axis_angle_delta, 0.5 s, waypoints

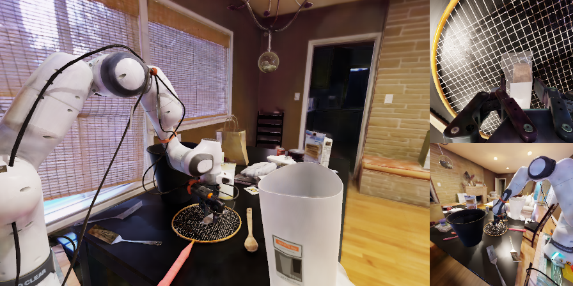R 592 -1 21, 0 1 -100, -4 100 1, 49. Camera 8 -600 539, 70 68 -22, 70 -71 1

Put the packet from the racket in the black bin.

position: 0.1 0.2 5.1; rotation: -0.72 0.50 0.47 0.7; gripper: 2.2
